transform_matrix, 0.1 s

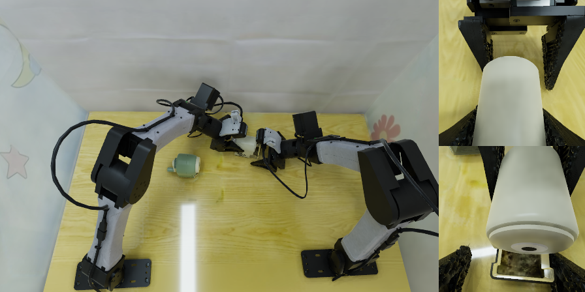R 329 -111 21, 16 79 -59, 98 -21 -2, 71. L 355 -65 47, -23 -80 -56, -96 26 2, 49. Camera 7 22 807, 41 -2 -91, -5 -100 0
right matrix: 0.141 0.977 0.159 0.329 0.572 -0.212 0.793 -0.111 0.808 -0.021 -0.589 0.021; gripper: 0.071
left matrix: -0.132 -0.965 -0.228 0.355 -0.545 0.263 -0.796 -0.065 0.828 0.020 -0.561 0.047; gripper: 0.049

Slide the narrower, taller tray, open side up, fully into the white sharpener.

right matrix: 0.157 0.969 0.193 0.338 0.584 -0.249 0.773 -0.123 0.796 -0.008 -0.605 0.019; gripper: 0.072
left matrix: -0.132 -0.965 -0.228 0.355 -0.545 0.263 -0.796 -0.066 0.828 0.020 -0.561 0.047; gripper: 0.004
